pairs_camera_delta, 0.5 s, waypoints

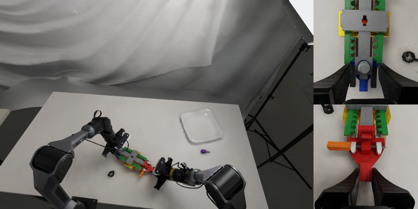R -13 347 865, -67 17 72, 45 -68 58, 18. L -199 240 883, 22 72 66, -44 68 -59, 44. Camera 919, 3 -64 -77

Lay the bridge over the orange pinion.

R: grip=-15 | L: position x=-6 y=-12 z=-27 rotation rx=-3.1 ry=-14.4 rz=-9.8 grip=+19
